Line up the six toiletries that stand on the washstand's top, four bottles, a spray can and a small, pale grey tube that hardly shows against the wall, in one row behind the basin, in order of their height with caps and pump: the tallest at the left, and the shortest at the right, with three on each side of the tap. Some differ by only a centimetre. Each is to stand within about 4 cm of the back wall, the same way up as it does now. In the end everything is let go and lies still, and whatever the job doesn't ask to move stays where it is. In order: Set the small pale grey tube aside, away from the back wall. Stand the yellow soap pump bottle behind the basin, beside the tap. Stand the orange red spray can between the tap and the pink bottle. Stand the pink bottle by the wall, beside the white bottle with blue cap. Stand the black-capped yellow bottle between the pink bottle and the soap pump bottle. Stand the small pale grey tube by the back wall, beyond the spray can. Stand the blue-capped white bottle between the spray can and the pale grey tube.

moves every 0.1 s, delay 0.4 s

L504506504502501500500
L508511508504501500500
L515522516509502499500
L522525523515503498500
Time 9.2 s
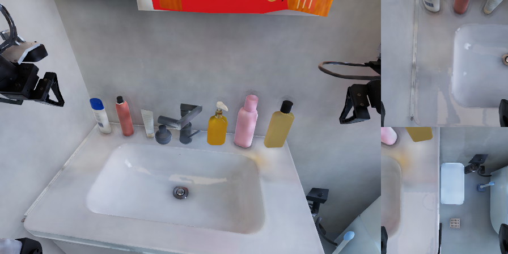C539 R595566330501593538599504488098 L419563349504589546600501491098

L526528531521503498500
L527526539524503497500
L527523544526503497492
L526520547528502496492
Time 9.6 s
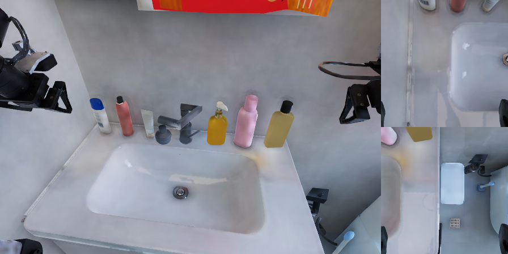C539 R595566330501593538599504488098 L422571351505589546599500488098

L526517547528502496490
L526513546529502495494
L526509546529502494493
L526511546527502494495
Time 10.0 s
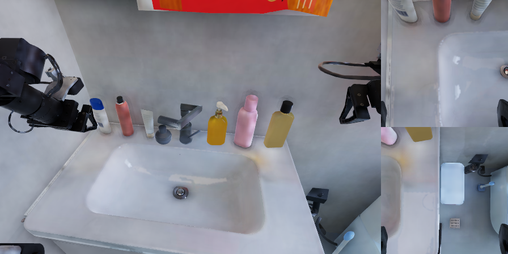C539 R595566330501593538599504488098 L431587357511582556598499481093

L525512544526502494494
L525510542525502494500
L524507540526502494495
L524504539526502493500
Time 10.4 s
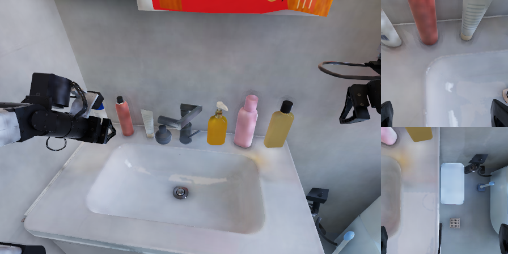C539 R595566330501593538599504488098 L440599366517569570597500477083

L524504538526502493500
L525503536525502492500
L525501535525503492500
L524501533525503492500
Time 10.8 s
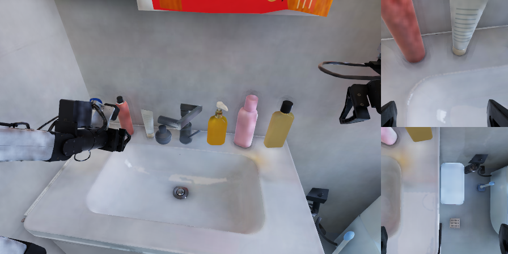C539 R595566330501593538599504488098 L447612374522558578596500473077

L520495528523502493500
L518489524521502493500
L513476520518501494500
L508472516515500495500
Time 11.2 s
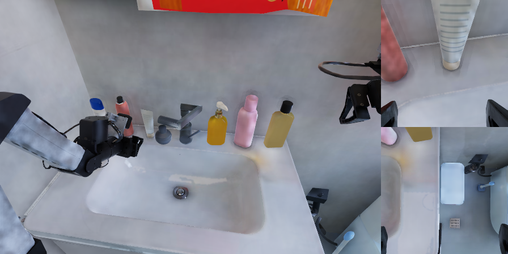C539 R595566330501593538599504488098 L454623382527546585595500469076

L504477510510500496500
L503484507507500497500
L503489506505500497500
L503490505504500498500
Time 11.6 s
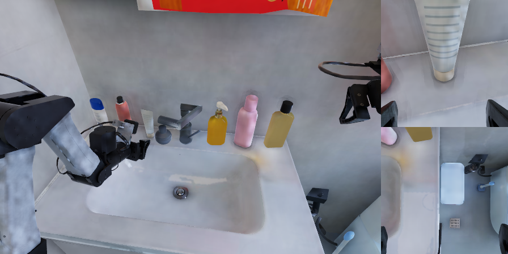C539 R595566330501593538599504488098 L458626386531534589594501467076

L502494504503500498500
L502498502
hold
hold
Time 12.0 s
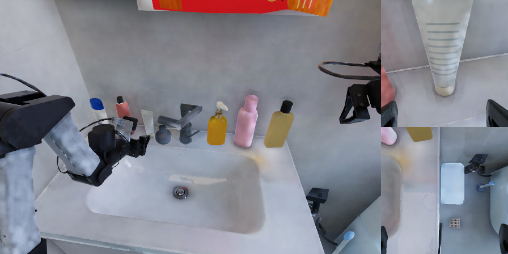C539 R595566330501593538599504488098 L458622388531528591594501467076

hold
hold
hold
L503503507
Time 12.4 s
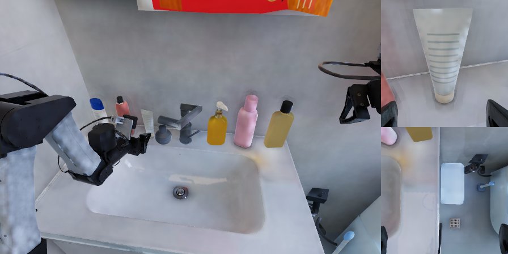C539 R595566330501593538599504488098 L459621388532526591594500467076

L505504514
L510507526
L512510533
L512511533
L510512529496499501500
L506512519495499502500
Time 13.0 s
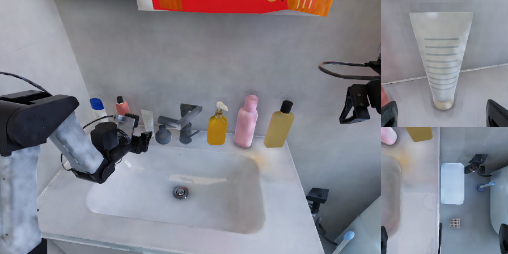C539 R595566330501593538599504488098 L460621392532524592594500467076

L503512514495499502500
L501513507495499502500
L500512503496499502500
L499511500496499501500
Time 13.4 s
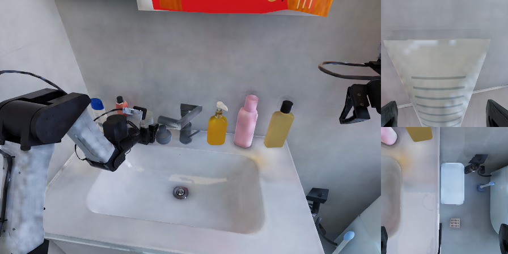C539 R595566330501593538599504488098 L465621404533522592594500466076

L499509499497499501500
L498507500497499501500
L498506500497500501500
L498506500
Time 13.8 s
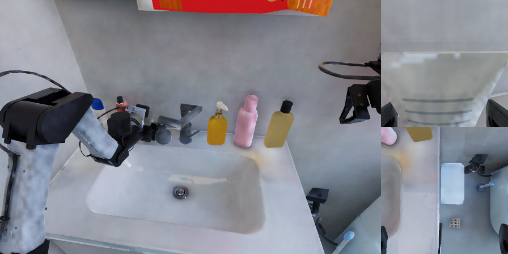C539 R595566330501593538599504488098 L466622406532523592594500467076

L498505500
L499503500
hold
hold
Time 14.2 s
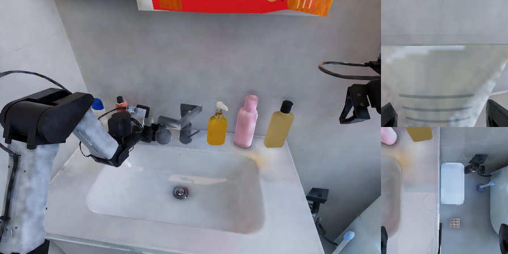C539 R595566330501593538599504488098 L466623406532524592594500467076

hold
hold
hold
L500499500501500500460
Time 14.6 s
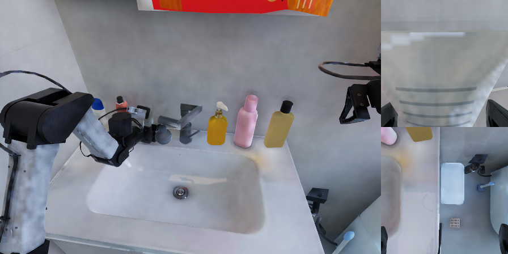C539 R595566330501593538599504488098 L466624406532526591594500467076

L500499500501500500460
L500499500501500500466
L500499500501500500484
L500499500501500500485
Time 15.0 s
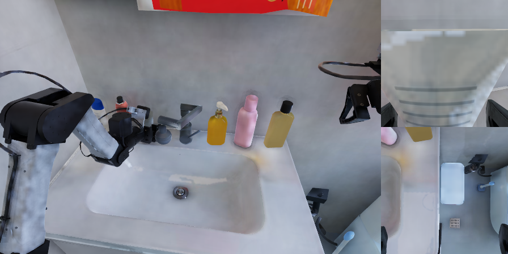C539 R595566330501593538599504488098 L466625406532527591594500467067

L499499500501500500485
L500499500501500500486
L500487499
L500474498502499500490
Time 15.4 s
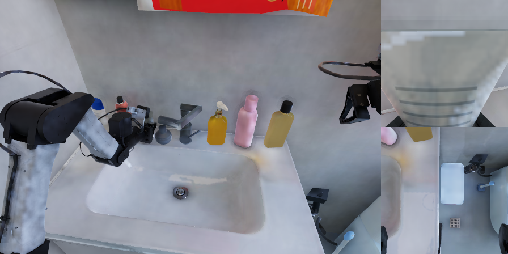C539 R595566330501593538599504488098 L466625406532526591594500467039

L497466486502497500490
L495460473502495499490
L494464452502492499490
L494473439502489498490
L495485428502486498490
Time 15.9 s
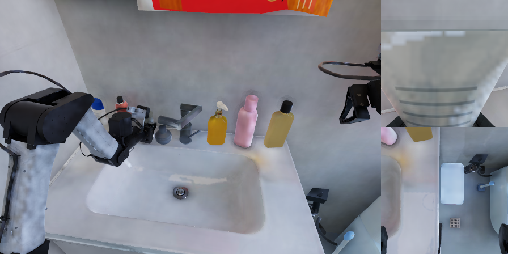C539 R595566330501593538599504488098 L466624406532527591594500467039

L495489427503484497490
L498487429505483496490
L499483432507482495490
L505481438508483495490
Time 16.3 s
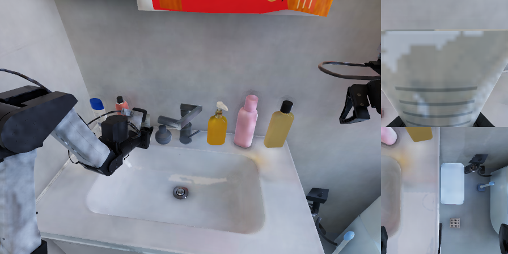C539 R595566330501593538599504488098 L466619386525531592596502473039

L509482442507484494490
L516484448506485494490
L519487451504486495490
L527491456502488497490
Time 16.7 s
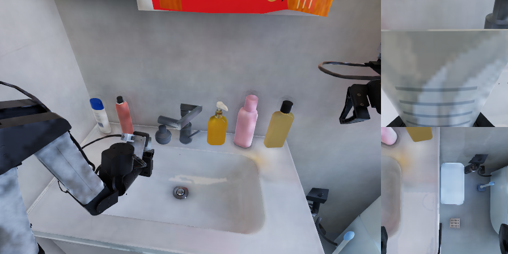C539 R595566330501593538599504488098 L470621363518532593598504479039

L535492462501489499490
L546491469501492499490
L551495473501495502490
L553502479500498505490
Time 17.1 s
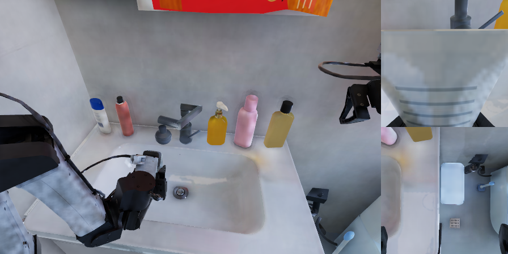C539 R595566330501593538599504488098 L485619342517528595598500483039

L555503484500500507490
L560499489501502506490
L563497492501503505490
L565496495501504505490
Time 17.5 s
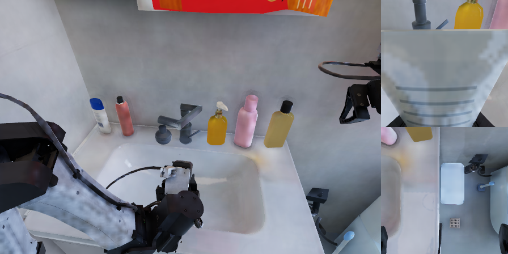C539 R595566330501593538599504488098 L505614333519525595598494482039

L566497498501506506490
L567498501501507507490
L569499503501509508490
L568501508501510508490
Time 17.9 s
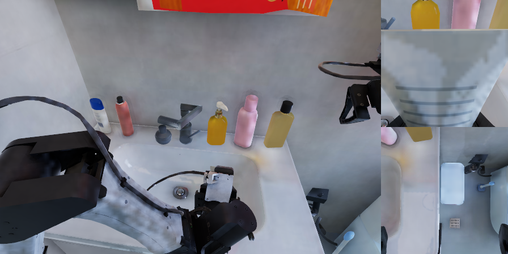C539 R595566330501593538599504488098 L529614329524525594597493477039

L566502513501510508490
L555508524500508508490
L546512535500506509490
L527522538500504509490
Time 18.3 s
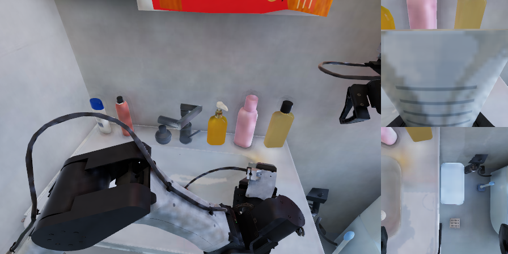C539 R595566330501593538599504488098 L556611331532523592595492469039

L515529534500502509490
L505531519500502508490
L504526507500502506490
L503516501500502504490
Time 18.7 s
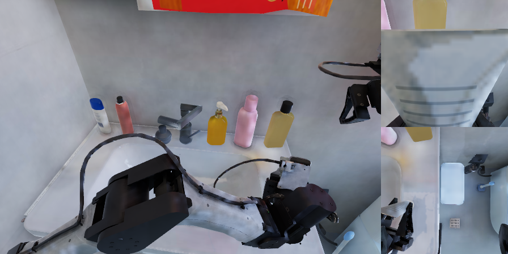C539 R595566330501593538599504488098 L574613339538523590592493463038

L504506498500502502490
L503501499
L502503499
L502502499
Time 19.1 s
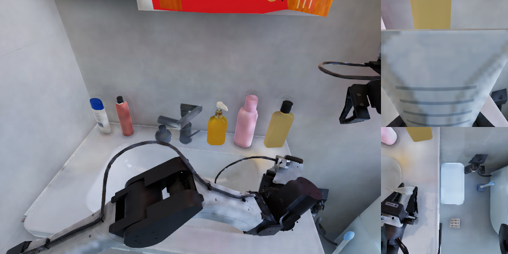C539 R595566330501593538599504488098 L574623345536526590593499463038

L501502499
L501502499
L501502499
L501502499
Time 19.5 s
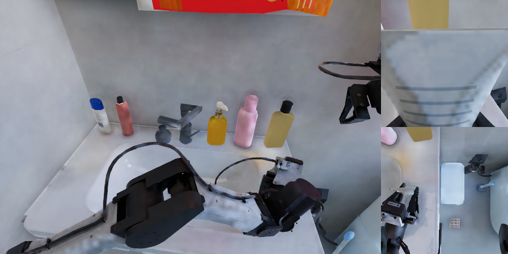C539 R595566330501593538599504488098 L575624345537526589593499462038

L501502499
L501502499
L501502499
L500502499
L500502499
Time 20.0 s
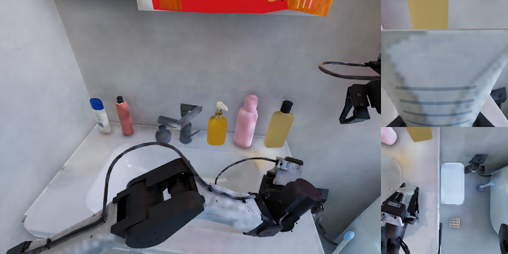C539 R595566330501593538599504488098 L575624345537526589592499462038

L500502499
L499502499
L499502499
L499502499
